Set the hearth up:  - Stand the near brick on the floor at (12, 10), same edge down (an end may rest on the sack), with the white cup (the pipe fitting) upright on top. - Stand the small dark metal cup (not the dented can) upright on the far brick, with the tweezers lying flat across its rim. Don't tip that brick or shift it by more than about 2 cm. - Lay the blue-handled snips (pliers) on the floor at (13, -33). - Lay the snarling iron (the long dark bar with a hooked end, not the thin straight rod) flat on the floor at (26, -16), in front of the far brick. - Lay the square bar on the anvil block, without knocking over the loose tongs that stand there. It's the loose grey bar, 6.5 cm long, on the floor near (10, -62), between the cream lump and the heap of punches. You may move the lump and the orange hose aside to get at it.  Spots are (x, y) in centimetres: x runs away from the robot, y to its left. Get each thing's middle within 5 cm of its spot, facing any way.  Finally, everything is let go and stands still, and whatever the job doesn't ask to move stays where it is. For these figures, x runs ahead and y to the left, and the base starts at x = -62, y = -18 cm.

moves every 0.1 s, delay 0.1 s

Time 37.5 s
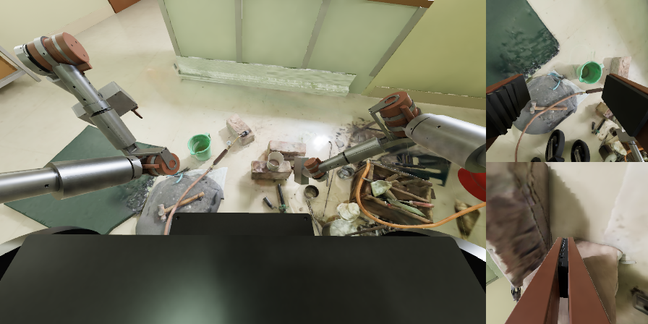C561 R574720359489582556502557418000e618591325 L387621363501595530579481559072e418615311 E500561

R495499499
R496499499
R496499499
R496499499
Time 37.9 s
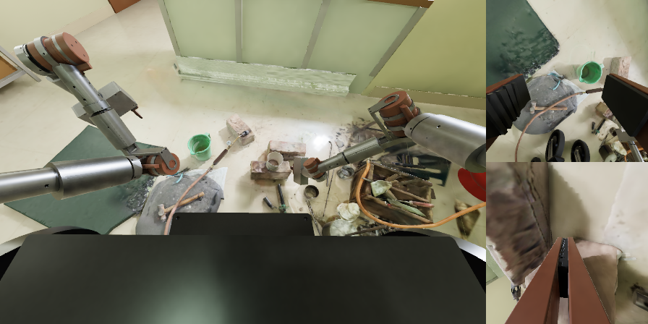C561 R573719359489582556502557418000e617591326 L387621363501595530579481559072e418615311 E500561

R495499499
R495499500
R495499499
R495499499
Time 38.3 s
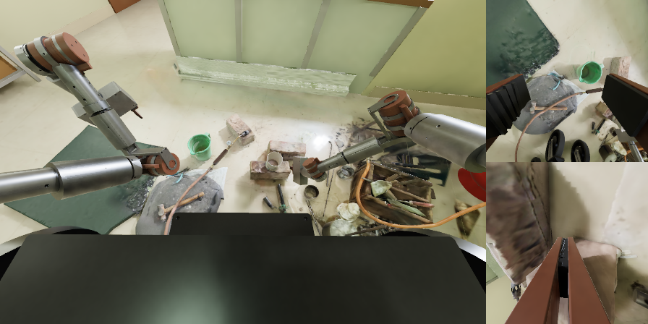C561 R572719358489582556502557418000e617591326 L387621363501595530579481559072e418615311 E500561

R496499499500501501500
R497499499
R496500500
R497500500
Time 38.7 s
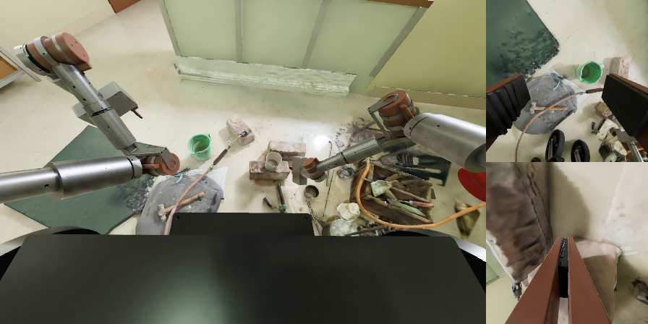C561 R571719358489582556501557418000e616591326 L387621363501595530579481559072e418615311 E500561

R498500499
hold
R498500500
R498500500
R498500500
R498500500
R498500499
R498500500
R498500500
R498500499
R498500500
R495499499
R492497499
R491497499
R490497498
